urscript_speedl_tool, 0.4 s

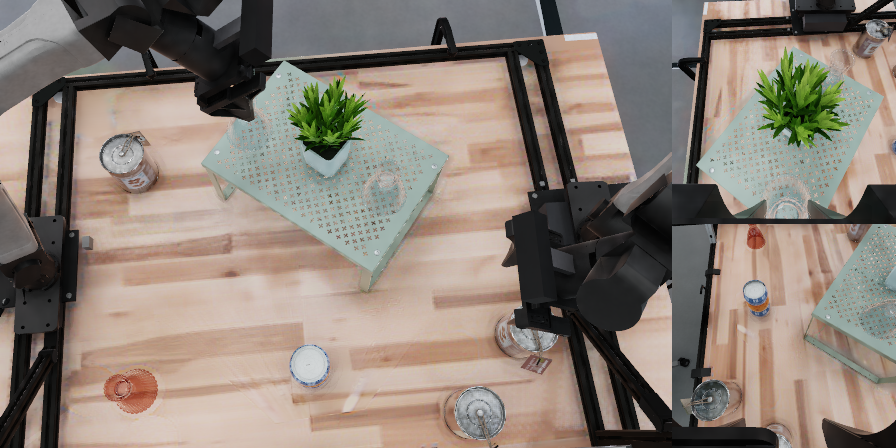R 231 742 161, -65 76 -1, 0 1 100, 74. L -123 710 421, 61 79 -1, 1 -2 -100, 38. Camera 993, 0 95 33, 100 0 0

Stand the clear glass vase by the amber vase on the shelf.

speedl(in_tool([0.000, 0.000, 0.000, 0.00, 0.00, 0.00]), a=5) # right
rq_move(0) # right
speedl(in_tool([-0.026, -0.056, 0.076, -0.01, 0.00, 0.01]), a=5) # left
rq_move(145) # left
